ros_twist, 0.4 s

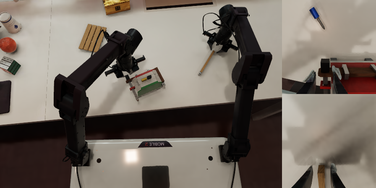R 487 -318 22, -1 0 -100, -57 -82 1, 24. L 337 111 94, 1 0 -100, 38 -92 0, 27. Camera -36 55 902, 33 0 -95, -3 -100 -1

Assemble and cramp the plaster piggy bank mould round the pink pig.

right_twist: {linear: {x: -0.003, y: -0.001, z: 0.000}, angular: {x: 0.00, y: 0.01, z: 0.00}}
right_gripper: {position: 0.026}
left_twist: {linear: {x: 0.000, y: 0.000, z: 0.000}, angular: {x: 0.00, y: 0.00, z: 0.00}}
left_gripper: {position: 0.028}
